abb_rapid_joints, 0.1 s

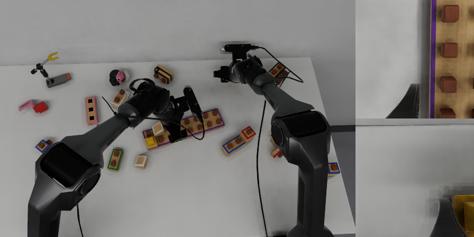R joints 10 134 -100 -11 31 19, 558 -220 17, 50 0 -87, -1 -100 0, 41. L joints -35 124 -97 -11 53 43, 364 -23 53, 9 -27 -96, -97 -26 -1, 82. Camera 5 1 853, 43 -3 -90, -6 -100 1
T_ROB_R: MoveAbsJ [9.5,133.9,-100.0,-11.1,31.2,19.0], vmax, fine, tool0;
T_ROB_R: g_MoveTo 40.8;
T_ROB_L: MoveAbsJ [-35.0,124.4,-96.9,-10.9,53.0,43.0], vmax, fine, tool0;
T_ROB_L: g_MoveTo 82.2;

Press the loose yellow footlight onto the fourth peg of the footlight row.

T_ROB_R: MoveAbsJ [9.5,133.9,-99.7,-11.2,31.2,19.0], vmax, fine, tool0;
T_ROB_R: g_MoveTo 39.7;
T_ROB_L: MoveAbsJ [-34.9,123.8,-96.5,-10.9,54.1,42.6], vmax, fine, tool0;
